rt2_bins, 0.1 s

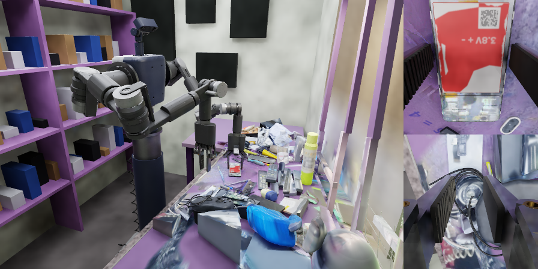R 443 -251 173, 1 0 -100, 96 -26 1, 26. L 500 77 18, -1 -1 -100, -97 -24 1, 65. Camera 757 -1145 664, -32 88 -34, 94 35 0

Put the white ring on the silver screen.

0 128 128 128 128 128 128 159 128 128 128 128 128 128 26
